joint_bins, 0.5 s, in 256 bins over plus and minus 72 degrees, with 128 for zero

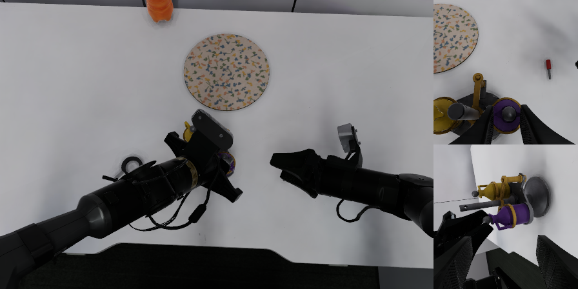R joints -4 101 -36 88 61 -56, 302 -141 149, 30 86 -42, -14 -39 -91, 60. L joints -48 102 -63 15 15 -21, 318 -27 141, 45 -44 -78, -65 -76 5, 25. Camera 104 -28 872, 31 1 -95, 4 -100 0

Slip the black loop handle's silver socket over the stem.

128 128 128 128 128 128 155 129 117 129 124 141 135 66
